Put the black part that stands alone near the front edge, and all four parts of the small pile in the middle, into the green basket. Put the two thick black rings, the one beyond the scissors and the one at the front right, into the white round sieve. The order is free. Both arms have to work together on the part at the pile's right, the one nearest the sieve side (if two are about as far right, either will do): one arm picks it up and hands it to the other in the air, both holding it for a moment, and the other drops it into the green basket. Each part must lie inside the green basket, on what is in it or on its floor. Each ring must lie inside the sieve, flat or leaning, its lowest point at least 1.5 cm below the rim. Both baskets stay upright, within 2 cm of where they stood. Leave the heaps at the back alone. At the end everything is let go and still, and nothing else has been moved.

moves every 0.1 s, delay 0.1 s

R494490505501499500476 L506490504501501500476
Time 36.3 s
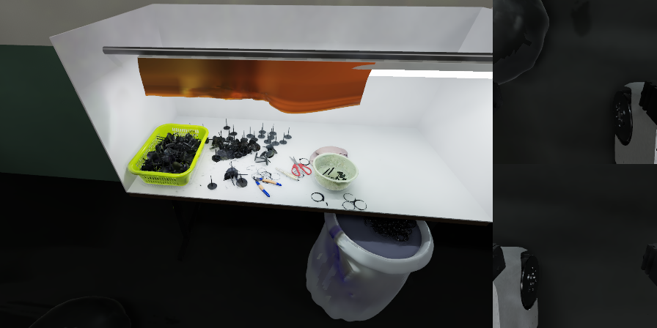C540 R606739261501595532600498501081e610632158 L389738261498595532600503497082e387632158 E500540

R486482507502498501476 L512481508502502500476
R478469513503497501486 L521468513503504499487
R472459518504496501495 L528458517503506498500
R468454521505496502500 L532452520504506498500
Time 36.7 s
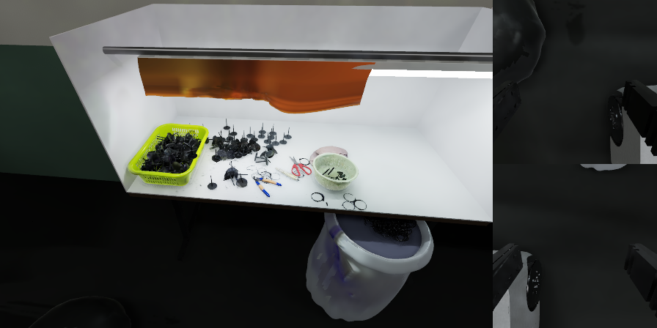C540 R600728267500593536600498505060e608632158 L395727266500593536600502493060e388631158 E500540

R467453521505496502500 L532451521504506499500
R467452521505495502500 L533451520504506499500
R467451522505495502500 L533450521505506498500
R467452523505496501500 L533450521505506498500
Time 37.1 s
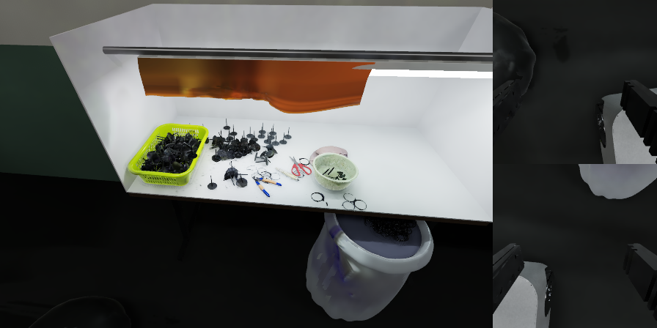C540 R587707276496590543599499511059e604633159 L409706274506591541599500485059e390632159 E500540

R467451523505496501500 L532450522505506499500
R467451523505495502500 L532450522505506499500
R467451523505495502500 L532450522504506498500
R466451524505495502500 L533449523504506498500
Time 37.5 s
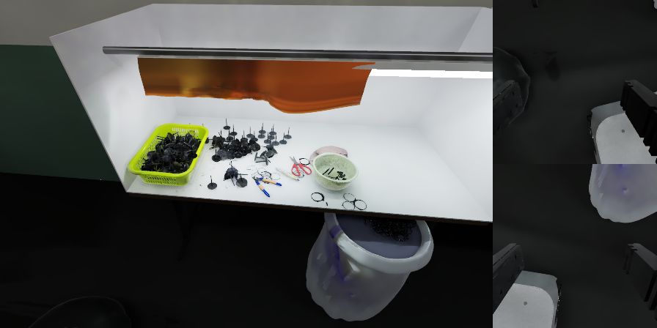C540 R575686286492587549599500517059e597636166 L423685283512588546597500476059e394635166 E500540

R466451524505495502500 L533449523505505499500
R466450524505495502500 L533449523505505499500
R466450524506495502500 L533449523505506498500
R466450524506495501500 L533448524505506498500
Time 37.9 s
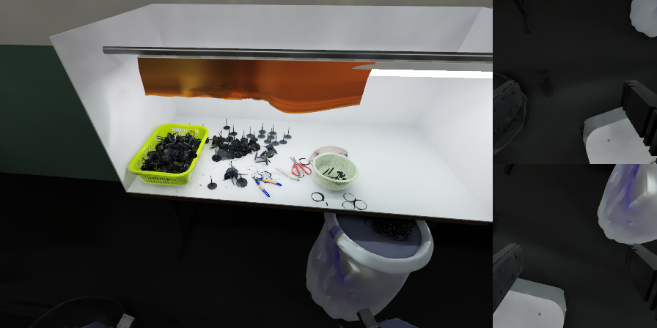C540 R561665296487583554597500523059e589640178 L436664292518585550595499468059e402640180 E500540

R466450524505495501500 L533448523505506499500
R467452523505496502500 L532450522505506499500
R469455522505496502500 L531453521505506498500
R476466516504496501500 L523465517504504498500
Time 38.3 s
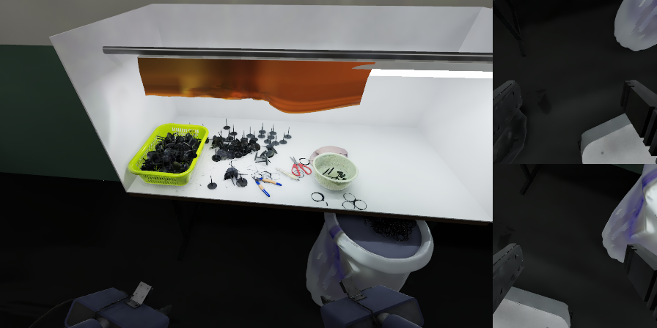C540 R549645305483579559596499529059e578641194 L450643301524581554592500460059e411641199 E500540

R482476511502497501500 L516475512502502499500
R490490505 L507489505
R495497502e503501504 L502497502
R497501500e505501501
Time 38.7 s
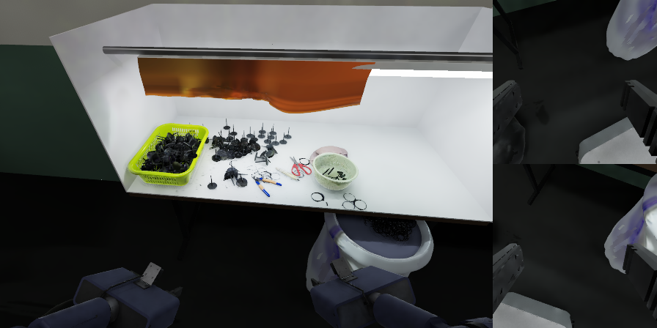C540 R544636309481577561595499531059e573640203 L455633305527578556590499457059e416640209 E500540

R498501500
R497502499
R497502499
hold
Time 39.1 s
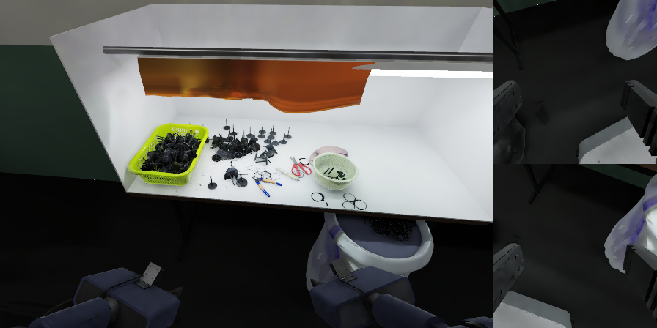C540 R543636309480577561595499531059e574640203 L455633305527578556590499457059e416640209 E500540

hold
B505500500
B510500500
B515500500
B518500500
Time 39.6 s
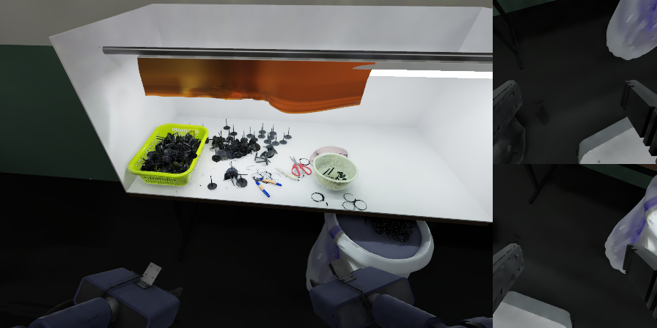C540 R543636310480577561595499532059e574640204 L455634306527578556590499457059e416640209 E500540

B519500500
B519500500
B519500500
B520500500
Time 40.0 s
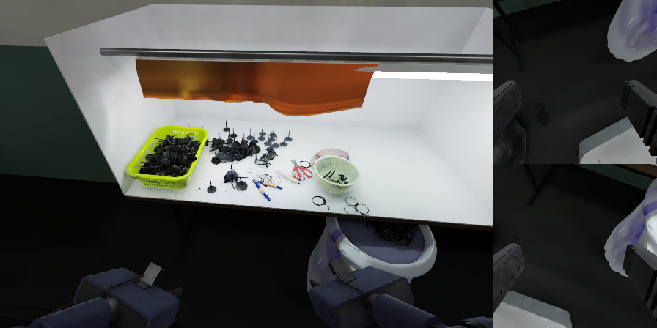C540 R545634311480577561595499532059e576637205 L457631306527578556590499457059e419638209 E500540

B520500500
B520500500
B520500500
B519500500
